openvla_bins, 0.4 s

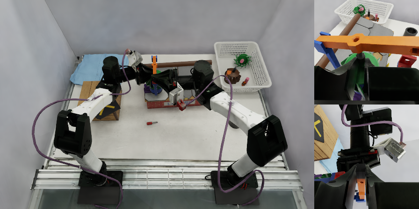R -10 -104 781, -100 3 2, -4 -73 -68, 14. L -18 -148 881, 93 -31 19, 36 80 -48, 15. Camera 958, -4 -51 -86

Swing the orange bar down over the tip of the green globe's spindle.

129 140 142 154 127 128 0 128 128 128 129 128 128 0
